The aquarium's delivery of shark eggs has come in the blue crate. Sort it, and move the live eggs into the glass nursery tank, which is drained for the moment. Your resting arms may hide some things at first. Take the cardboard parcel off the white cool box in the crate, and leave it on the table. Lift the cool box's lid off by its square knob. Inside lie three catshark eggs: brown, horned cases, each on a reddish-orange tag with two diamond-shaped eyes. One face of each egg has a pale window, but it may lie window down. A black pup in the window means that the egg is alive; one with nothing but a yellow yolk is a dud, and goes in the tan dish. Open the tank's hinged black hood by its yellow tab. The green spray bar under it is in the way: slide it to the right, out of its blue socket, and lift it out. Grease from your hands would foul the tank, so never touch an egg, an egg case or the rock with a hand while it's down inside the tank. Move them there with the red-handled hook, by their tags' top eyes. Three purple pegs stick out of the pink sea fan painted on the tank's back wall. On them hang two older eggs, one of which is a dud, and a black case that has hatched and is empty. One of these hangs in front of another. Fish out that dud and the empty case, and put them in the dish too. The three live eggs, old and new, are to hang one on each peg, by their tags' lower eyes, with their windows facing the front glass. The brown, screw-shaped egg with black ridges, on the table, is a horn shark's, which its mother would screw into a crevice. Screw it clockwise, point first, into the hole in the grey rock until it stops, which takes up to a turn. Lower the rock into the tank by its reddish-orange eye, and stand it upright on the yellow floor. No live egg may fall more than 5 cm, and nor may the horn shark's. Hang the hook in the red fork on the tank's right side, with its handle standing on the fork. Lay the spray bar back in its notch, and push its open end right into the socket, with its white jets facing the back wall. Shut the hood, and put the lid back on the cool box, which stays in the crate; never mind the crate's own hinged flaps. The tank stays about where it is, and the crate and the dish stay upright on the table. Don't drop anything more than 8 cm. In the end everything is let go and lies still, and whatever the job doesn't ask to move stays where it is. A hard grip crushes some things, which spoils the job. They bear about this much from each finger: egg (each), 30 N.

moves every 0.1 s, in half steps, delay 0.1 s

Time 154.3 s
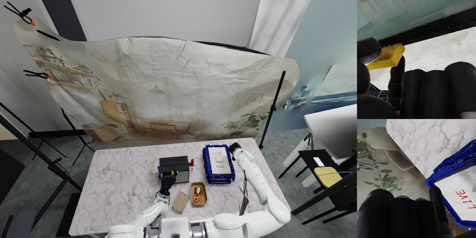C545 R608774422520598500501500400061e617725306 L490779386542543580494413550026e414770282

L461498439e476490430
L436500449
L421498457
L427496466
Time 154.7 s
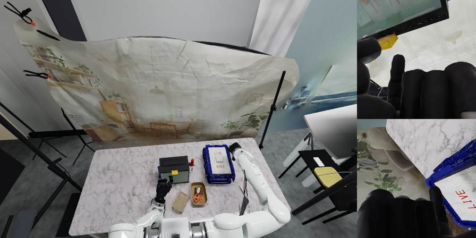C545 R608774422520598500501500400061e617725306 L481779374543543580494413550026e408767271

L438496471e469474457
L455494480e483482462
L463496487
L480494494
